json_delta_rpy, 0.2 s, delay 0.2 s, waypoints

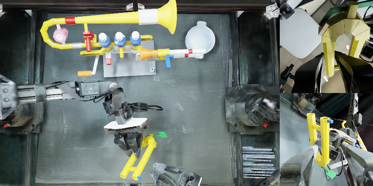R -169 -58 279, 47 86 -18, 61 -17 77, 45. L -139 2 219, -91 -34 -24, 11 -75 65, 18. Camera 1 -5 857, 8 -2 -100, 0 -100 2

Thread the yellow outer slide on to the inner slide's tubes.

{"right": {"position": {"x": 0.0, "y": 0.0, "z": 2.0}, "rotation": {"roll": 0.3, "pitch": 0.3, "yaw": -0.2}, "grip": 0.71}, "left": {"position": {"x": 1.0, "y": -0.5, "z": 7.1}, "rotation": {"roll": -1.2, "pitch": 0.2, "yaw": -0.1}, "grip": 0.00}}
